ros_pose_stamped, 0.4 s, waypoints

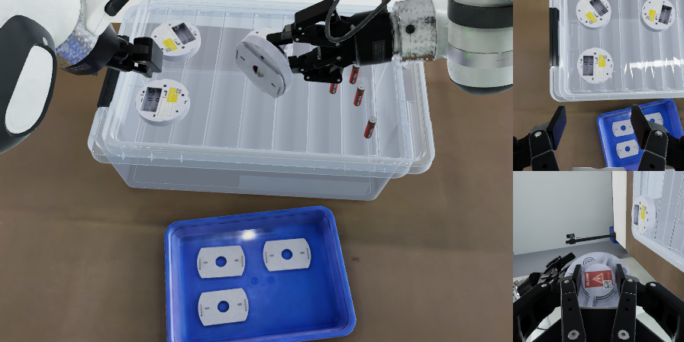R 510 24 376, -8 98 -19, -9 -20 -98, 45. L 430 228 416, 46 -5 -89, -4 -100 4, 73. Camera 1 13 910, 50 4 -87, 7 -100 -1
right_pose: {position: {x: 0.5097, y: 0.0237, z: 0.3759}, orientation: {x: -0.772, y: 0.010, z: 0.057, w: 0.633}}
right_gripper: {position: 0.0451}
left_pose: {position: {x: 0.4295, y: 0.2279, z: 0.4159}, orientation: {x: 0.971, y: -0.013, z: 0.237, w: 0.022}}
left_gripper: {position: 0.0726}

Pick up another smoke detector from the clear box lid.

right_pose: {position: {x: 0.5163, y: 0.0287, z: 0.3509}, orientation: {x: -0.815, y: -0.117, z: -0.091, w: 0.560}}
right_gripper: {position: 0.0052}
left_pose: {position: {x: 0.4315, y: 0.2347, z: 0.4315}, orientation: {x: 0.966, y: -0.024, z: 0.258, w: 0.005}}
left_gripper: {position: 0.0722}
